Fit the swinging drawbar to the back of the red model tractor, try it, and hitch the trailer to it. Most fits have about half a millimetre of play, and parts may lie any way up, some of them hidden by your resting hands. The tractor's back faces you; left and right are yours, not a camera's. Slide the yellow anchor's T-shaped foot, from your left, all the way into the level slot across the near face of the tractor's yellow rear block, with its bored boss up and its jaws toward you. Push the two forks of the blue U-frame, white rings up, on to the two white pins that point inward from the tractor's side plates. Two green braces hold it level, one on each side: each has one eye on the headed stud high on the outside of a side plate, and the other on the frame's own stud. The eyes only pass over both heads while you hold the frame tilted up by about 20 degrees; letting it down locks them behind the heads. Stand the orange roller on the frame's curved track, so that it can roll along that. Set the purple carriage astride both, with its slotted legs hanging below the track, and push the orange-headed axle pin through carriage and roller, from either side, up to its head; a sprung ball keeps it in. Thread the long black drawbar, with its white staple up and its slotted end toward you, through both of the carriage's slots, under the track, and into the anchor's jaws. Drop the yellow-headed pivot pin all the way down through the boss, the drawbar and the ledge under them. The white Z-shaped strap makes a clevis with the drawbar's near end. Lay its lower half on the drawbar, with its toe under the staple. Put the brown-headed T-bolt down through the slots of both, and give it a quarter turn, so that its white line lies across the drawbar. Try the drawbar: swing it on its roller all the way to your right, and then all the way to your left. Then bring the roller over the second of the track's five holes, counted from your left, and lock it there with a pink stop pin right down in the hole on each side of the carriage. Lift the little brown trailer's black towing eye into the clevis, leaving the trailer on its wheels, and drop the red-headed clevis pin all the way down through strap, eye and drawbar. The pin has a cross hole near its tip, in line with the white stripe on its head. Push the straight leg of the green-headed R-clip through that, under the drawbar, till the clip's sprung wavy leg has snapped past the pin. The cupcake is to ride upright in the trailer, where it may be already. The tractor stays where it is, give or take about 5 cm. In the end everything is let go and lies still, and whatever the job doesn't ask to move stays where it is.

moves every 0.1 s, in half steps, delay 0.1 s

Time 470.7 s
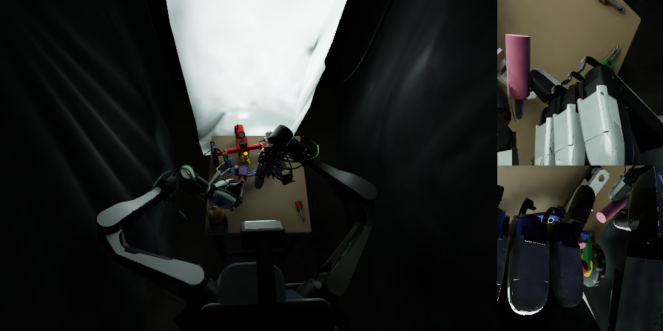C561 R515744368424553462474422443034 L493763374529577556565527429014

L506484503509504497490
L503486503510504499490
L504484501511506500490
L506486500508506500490
L506484503508504500490
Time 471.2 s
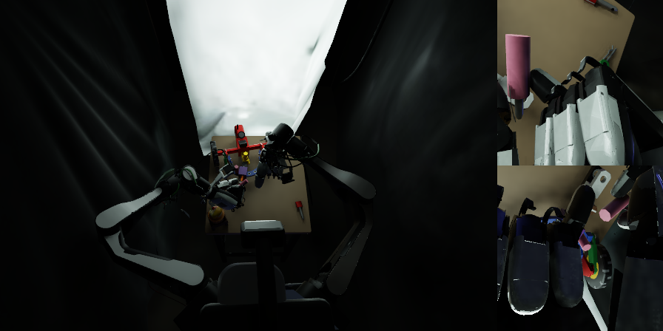C561 R515744368424553462473421444034 L496760373534573560562531428014

L506486503510504499490
L506486500509504497490
L500492503
L496494507
L493496510
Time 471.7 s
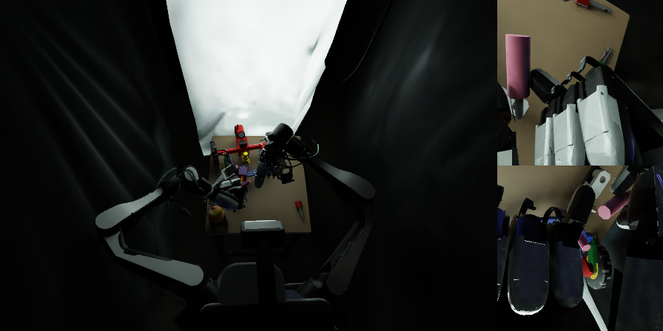C561 R515744368424553462473421444034 L497758372537570561559534427014

L491496508
L493496507
L493496507
L493496507
L496498504
L497500503
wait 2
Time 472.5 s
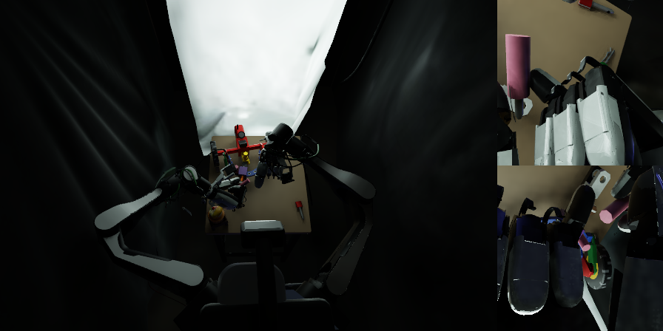C561 R515744368424553462473421444034 L497758373536570562560534427014

R483516517501500501500
R469530534504500501500
R460538539
R460532534
R467524524501498501500
R470520512
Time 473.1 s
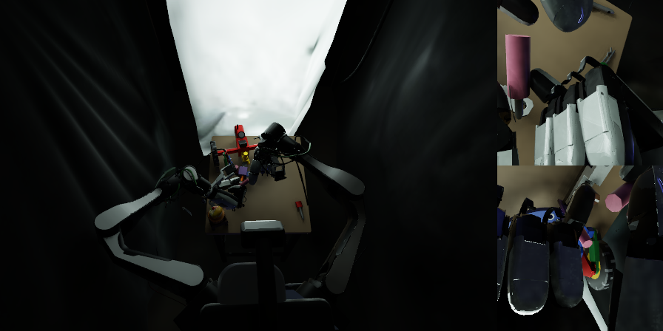C561 R508751375423553463474422443034 L497758373536570562560534427014

R473518504
R477516500
R480512500
R484510498
R487510496
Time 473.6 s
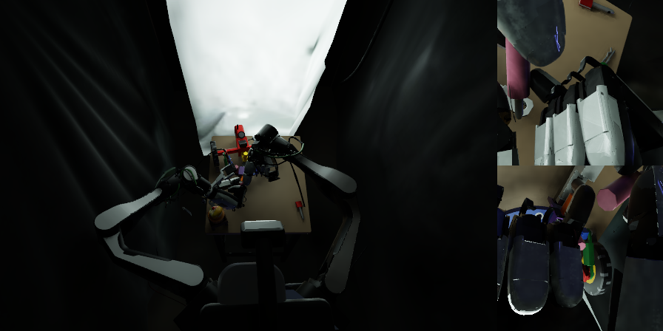C561 R503754375423552463474422443034 L497758373536570562560534427014

R487508493
R487508493
R489506494
R493502496
hold
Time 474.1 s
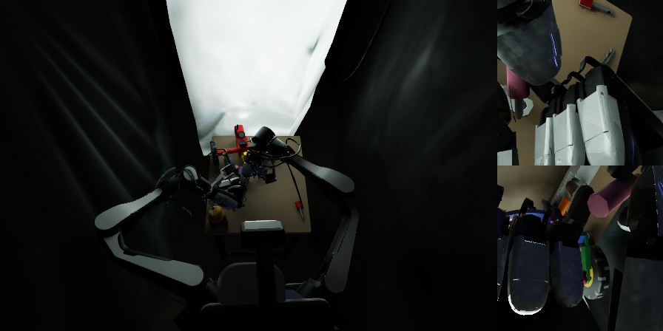C561 R501756374423552463474422443034 L497758373536570562560534427014

R500500500503498500468
R500500500503498500468
R500500500500500500480
R500500500500500500489
R499500501500500500489
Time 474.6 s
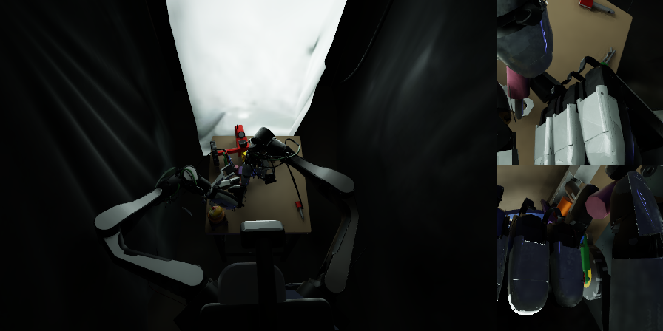C561 R501756374424553463474422442014 L497758373536569562560534427014

R500498500500500500489
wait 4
L500500500500500500519
L500500500500500500519
L500500500500500500516
L500500500500500500510
L500500500500500500507
L500500500500500500505
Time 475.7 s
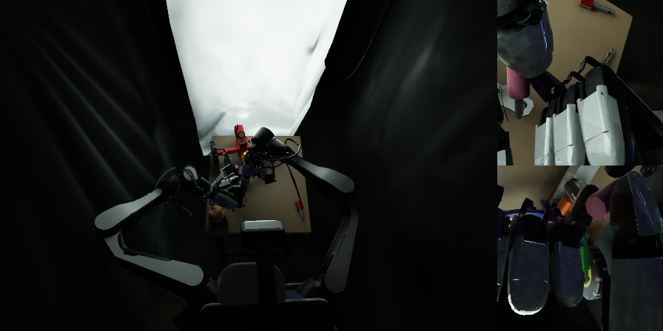C561 R501756374424553463474422442014 L497758373536569562560534427023

L500500500500500500505
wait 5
R527488499507496496490 L494488489
R552472496513490490490 L488476476499502501500
R569462494514488489490 L482468467
R554476498509494492490 L485478481
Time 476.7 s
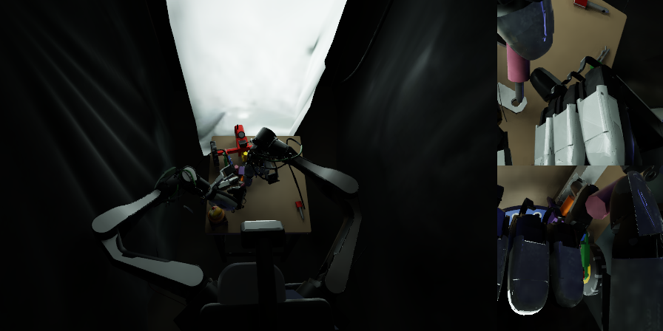C561 R509751374429559462474428436014 L495754369536570562559534427024

R551476498513494490490 L479484493501502496505
R561470499520488486490 L472484497503504492505
R544472496516488490490 L476490498501502493505
R534480503517490489490 L470504515506504489507
R530486510521486485490 L470510527513510482507
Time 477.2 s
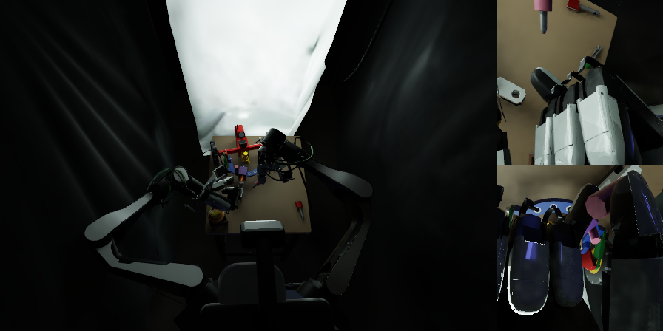C561 R518747374438570465473439426014 L492750369545563563558532426026

R520490514523480480490 L459522538513508482509
R504496518523478480490 L457526539514508483508
R500502520523480478490 L461526538517506483510
R494502520523478478490 L463526536520506486508
R496502518523478478490 L463526536521504487510
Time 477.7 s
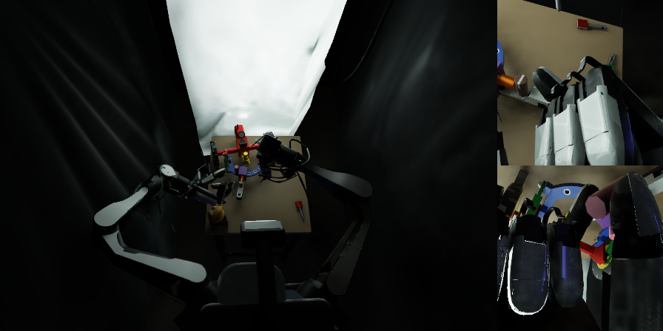C561 R522745379457586472477460412014 L483752378560540569559537428033

R497502520523478478490 L464524538523504486508
R493506521523478478490 L479522524510502493507
R486510522520480478490 L493520507500500500506
R476524527519482479490 L504508496497502500505
R464536532517482480490 L504502496
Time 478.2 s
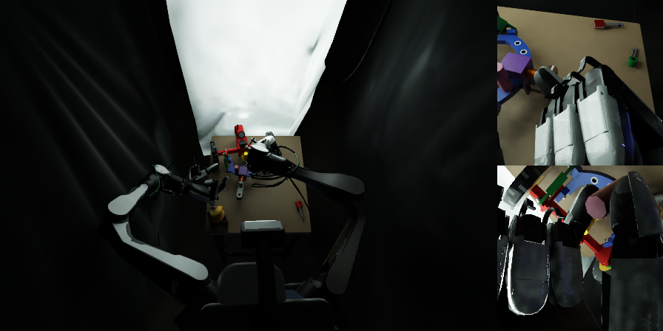C561 R521747387479597486486483402014 L478755383562530572560541431037

R453550529513484482490
R447554526510488485490
R449550522509490489490
R465530512503494494490
R470524510503496494490
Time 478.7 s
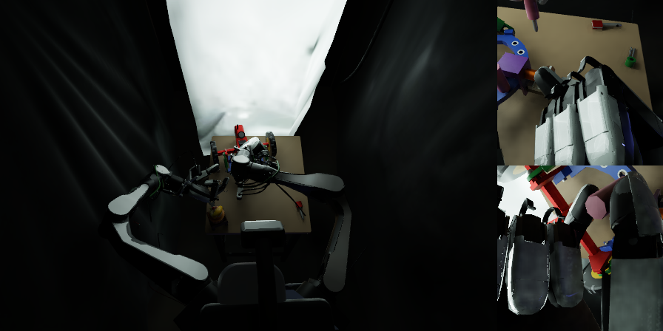C561 R512757392490599492493491401014 L478755383563530572560540431037

R473524512506496494490
R477526514506496494490
R476526507
R479520507503498497490
R483514508
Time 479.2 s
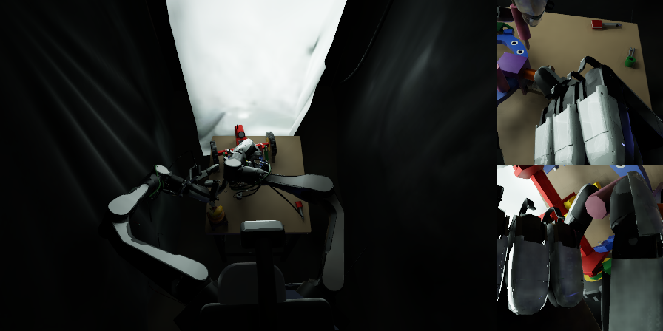C561 R508762395493600495494495400014 L478755383563530572560540431037

R486512506503498497490
R489512506
R489512506503498497490
R489512506
R491508503
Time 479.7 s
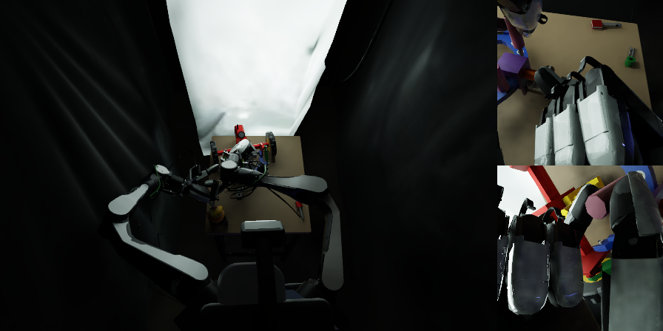C561 R506764396495600497494497400014 L478755383563530572560540431037

R493504501
hold
hold
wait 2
R500506500504500493490
R503512500507500487490
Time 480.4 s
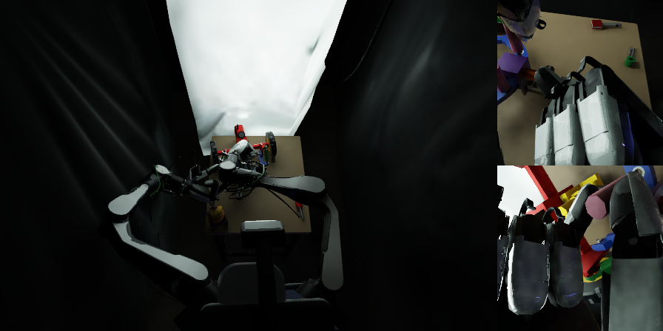C561 R506765397496600499495499400014 L478755383563530572560540431037

R499512496503500492490
R497508494
hold
hold
hold
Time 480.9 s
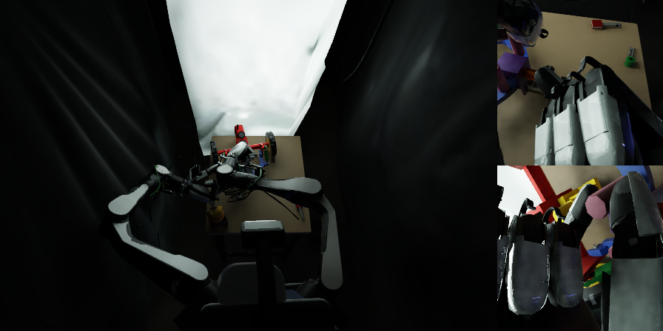C561 R505767396500600500495500400014 L478755383563530572560540431037

R499500504
R494502506501498499490
R494508506
R496514501
R497512497
R499508499
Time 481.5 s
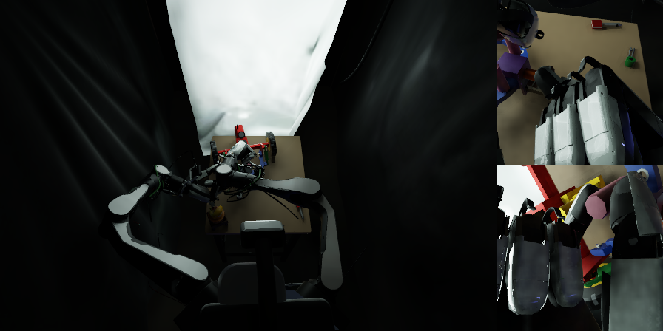C561 R505767398501600501495502400014 L478755383563530572560540431037

R500508497
R500508497
R500508497
R499508496
R500508497
R500506497
R500506497
R500506497
R500506497
R500506497
R499506499
R499504499
R499504499
R500504497
R500504497
R499504499
R499504499
hold
R500504497
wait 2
R503498497
R506490497499502501490
R503488497
R503486497
R503486497
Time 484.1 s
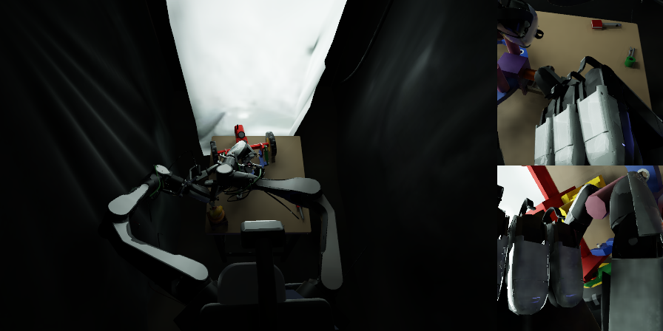C561 R505767398500600501495501400014 L478755383563530572560540431037

R501486499
R503486500
R503486500
R503486500
R501486499
R500484506
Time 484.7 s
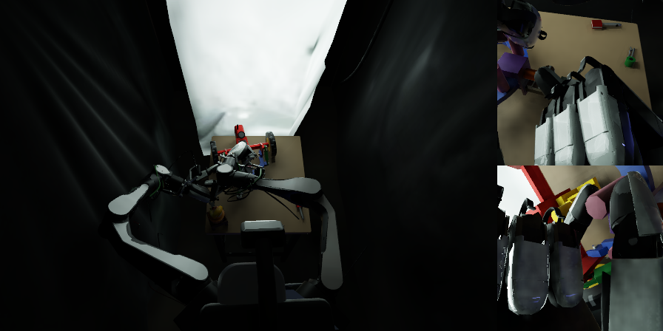C561 R505767397500600499495499400014 L478755383563530572560540431037

R500486506
R500488506
R500490506
R501494504
hold
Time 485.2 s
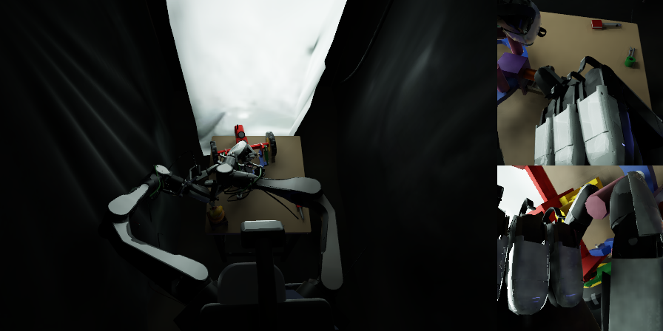C561 R505766397500600500494500400014 L478755383563530572560540431037

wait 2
R497504500
R494508497
R493510499
R493510499500498500490
R496508499
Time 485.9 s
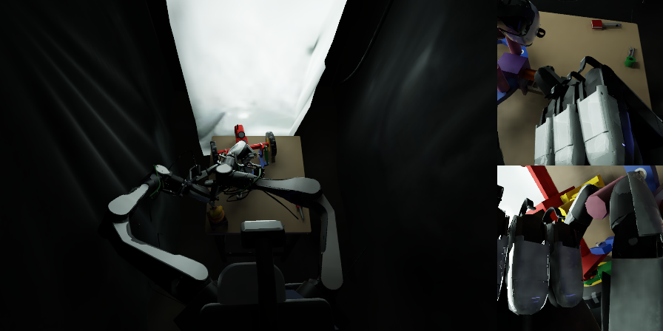C561 R505767397501600501495501400014 L478755383563530572560540431038

R499506499
R499504499
R499504499
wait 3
R503504500
R507506501
R504508501
R499508501
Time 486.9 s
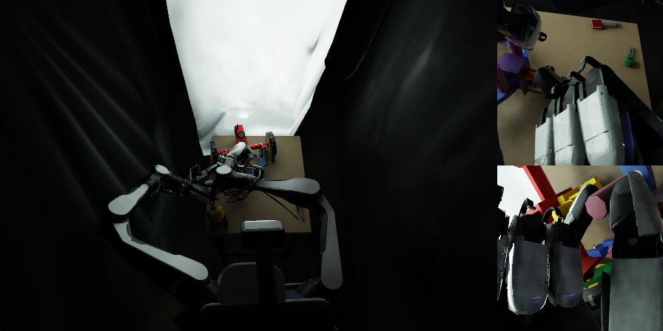C561 R505768397501600500495500400014 L478755383563530572560540431038

R499504501
hold
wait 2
R499504501
R500510503
R499514501
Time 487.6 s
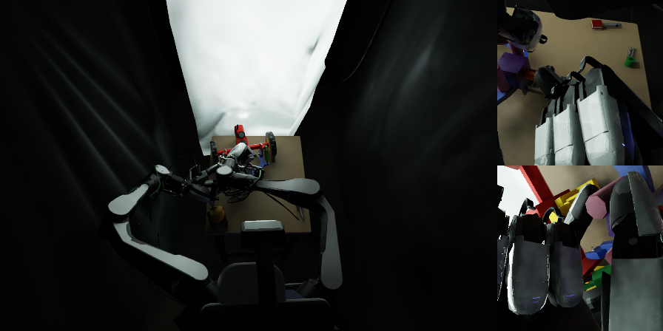C561 R505770397500600500495500400014 L478755383563530572560540431038

R500516500
R499514501
R499514501
R499508501
R500504500
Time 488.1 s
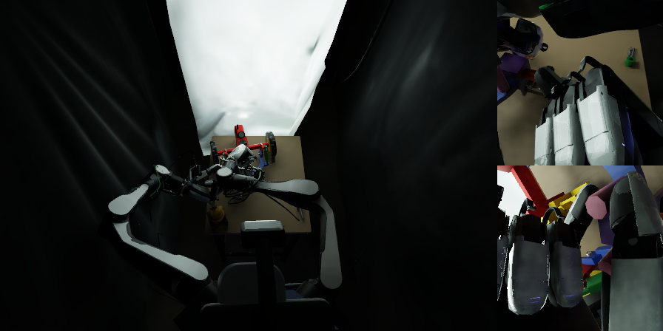C561 R505772397501600500495500400014 L478755383563530572560540431038

R500504500
R499504501
R499504501
R500504500
R500504500
R499504501
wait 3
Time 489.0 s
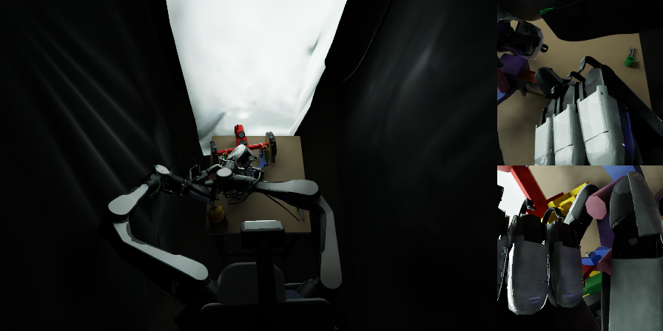C561 R505772397501600500495500400014 L478755383563530572560540431038

hold
hold
R500502500500500500517
R500500500500500500517
R500500500500500500514
R503500494499502499508
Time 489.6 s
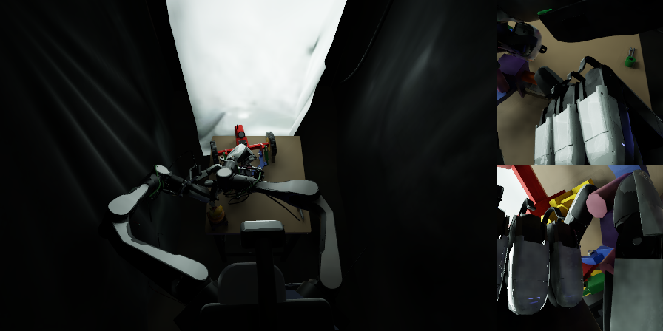C561 R505773398500600501496501400020 L478755383563530572560540431038

R503498494499502499506
R501494499500502500505
R500494500500500500505
R500496500500500500505
hold
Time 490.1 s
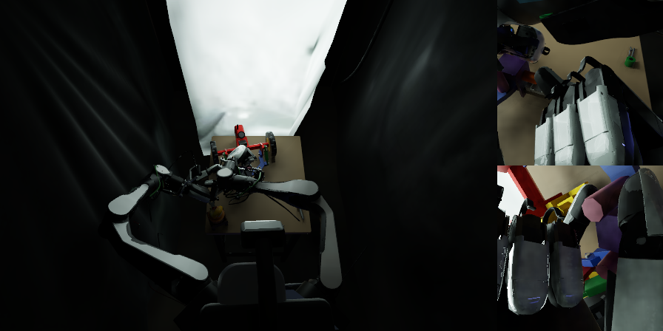C561 R505773397500600500495500400022 L478755383563530572560540431038

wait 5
R516472499 L497502497487492501506
R528446497 L494504491476486504506
R527452502501502499500 L499500490482490504505
R524462493501498507500 L494498489480490503506
R519472479498492516500 L493502490472484503506
R519476462494488525505 L493504484467484504508
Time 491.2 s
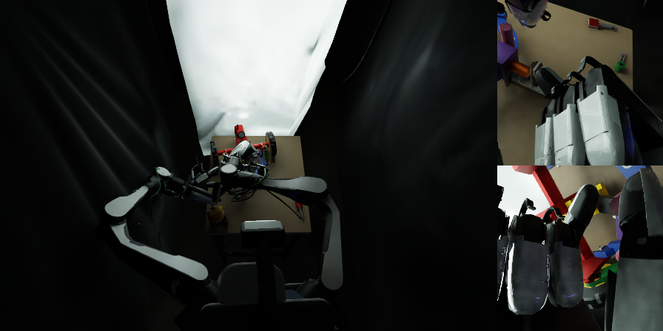C561 R508764394496600499498499400023 L479757380555548569566526429040

R522478459494488531505 L495502483467484504507
R526486452491492534510 L496500484467484504508
R527492448490494532510 L496502484467484504507
R529494447487498532517 L496502484470484504508
R526496447487502532515 L494502486470482504507
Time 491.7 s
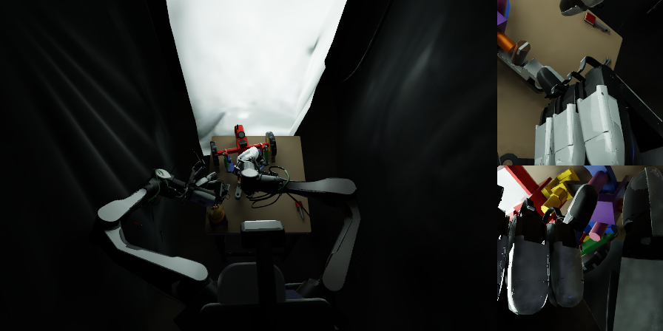C561 R511761382468594490506491401030 L478760376543570557575507434045

R527496448486506531521 L494502486467482504508
R526498447484506530517 L494502486467484504507
R526498447483508531522 L496500487469484503508
R523498446483510531518 L496502487469484503507
R526512447481514527520 L496502487469484503507
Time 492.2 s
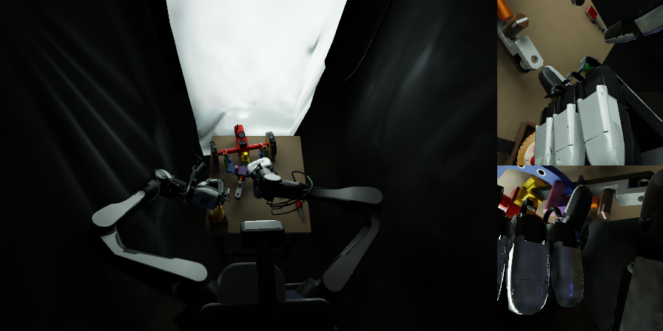C561 R514761369444580480504478403051 L476762372533587538584492446050

R526526447481514524515 L497504486469484503506
R525548454483512520513 L497502489470484504508
R523564458484512515510 L499502490472486503507
R520556469489508511508 L499500496482490501506
R517560472489506508506 L499502496484490501507
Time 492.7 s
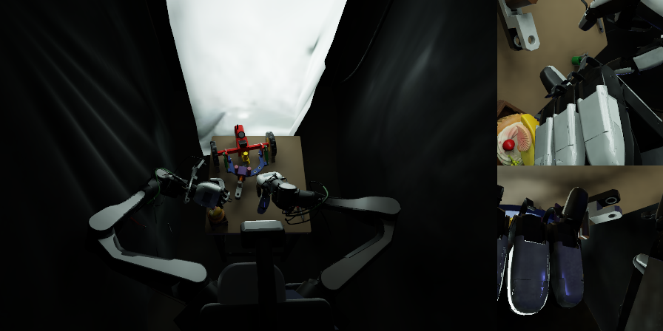C561 R517772358427565477499465406063 L476763368527595516590481461055

R514566475489508508505 L499504496480488503506
R517576472484508507505 L499504496477488503506
R514550480489504503500 L499504493475488503507
R511520494 L497506491469486503506
R503502503 L497508491467484504507
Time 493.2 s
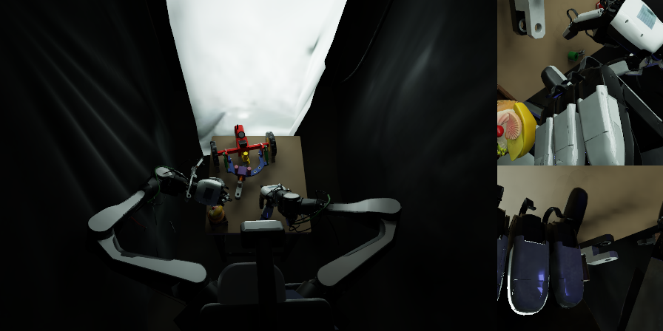C561 R519782353424559475496458409064 L474765366523597498594477475058

L499508493469484503507
L499508490467484504508
L497508489467484504507
L497508491467486504507
L499508490466484505506
